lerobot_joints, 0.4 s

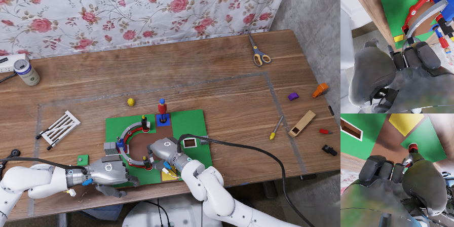R joints -55 -32 -47 -130 -66 -35 32, 412 52 77, 0 22 -98, -100 -1 0, 10, tips -61 -157 221, -63 -181 226, -24 -140 128, -9 -151 127, 10 -155 115. L joints 36 72 42 -99 53 -62 22, 320 141 111, -12 -25 -96, 49 -86 16, 32, tips -68 152 208, -67 193 209, -31 151 116, -11 156 108, 6 158 101. Camera 112 38 1037, 45 -8 -89, -17 -98 0
{"right_j1.pos": -55.3, "right_j2.pos": -31.6, "right_j3.pos": -47.4, "right_j4.pos": -129.9, "right_j5.pos": -66.5, "right_j6.pos": -35.0, "right_j7.pos": 31.9, "right_grip.pos": 11, "right_thumb_x.pos": -60.6, "right_thumb_y.pos": -156.5, "right_thumb_z.pos": 221.4, "right_index_x.pos": -63.2, "right_index_y.pos": -180.5, "right_index_z.pos": 226.4, "right_middle_x.pos": -23.8, "right_middle_y.pos": -140.1, "right_middle_z.pos": 127.6, "right_ring_x.pos": -8.9, "right_ring_y.pos": -151.2, "right_ring_z.pos": 126.9, "right_little_x.pos": 10.0, "right_little_y.pos": -154.8, "right_little_z.pos": 115.2, "left_j1.pos": 36.4, "left_j2.pos": 71.5, "left_j3.pos": 42.3, "left_j4.pos": -99.0, "left_j5.pos": 52.7, "left_j6.pos": -62.3, "left_j7.pos": 22.1, "left_grip.pos": 34, "left_thumb_x.pos": -67.6, "left_thumb_y.pos": 152.3, "left_thumb_z.pos": 208.1, "left_index_x.pos": -66.9, "left_index_y.pos": 193.0, "left_index_z.pos": 208.8, "left_middle_x.pos": -30.5, "left_middle_y.pos": 151.2, "left_middle_z.pos": 115.5, "left_ring_x.pos": -10.7, "left_ring_y.pos": 155.9, "left_ring_z.pos": 108.2, "left_little_x.pos": 5.9, "left_little_y.pos": 158.2, "left_little_z.pos": 101.2}

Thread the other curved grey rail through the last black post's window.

{"right_j1.pos": -55.0, "right_j2.pos": -30.9, "right_j3.pos": -48.5, "right_j4.pos": -129.9, "right_j5.pos": -68.3, "right_j6.pos": -35.8, "right_j7.pos": 32.9, "right_grip.pos": 4, "right_thumb_x.pos": -60.6, "right_thumb_y.pos": -156.5, "right_thumb_z.pos": 221.4, "right_index_x.pos": -63.0, "right_index_y.pos": -179.8, "right_index_z.pos": 226.2, "right_middle_x.pos": -23.8, "right_middle_y.pos": -140.1, "right_middle_z.pos": 127.6, "right_ring_x.pos": -8.9, "right_ring_y.pos": -151.2, "right_ring_z.pos": 126.9, "right_little_x.pos": 10.0, "right_little_y.pos": -154.8, "right_little_z.pos": 115.2, "left_j1.pos": 36.4, "left_j2.pos": 71.5, "left_j3.pos": 42.3, "left_j4.pos": -99.0, "left_j5.pos": 52.7, "left_j6.pos": -62.3, "left_j7.pos": 22.1, "left_grip.pos": 34, "left_thumb_x.pos": -67.6, "left_thumb_y.pos": 152.5, "left_thumb_z.pos": 208.1, "left_index_x.pos": -66.7, "left_index_y.pos": 192.8, "left_index_z.pos": 208.7, "left_middle_x.pos": -30.5, "left_middle_y.pos": 151.2, "left_middle_z.pos": 115.5, "left_ring_x.pos": -10.8, "left_ring_y.pos": 155.9, "left_ring_z.pos": 108.1, "left_little_x.pos": 5.9, "left_little_y.pos": 158.3, "left_little_z.pos": 101.1}
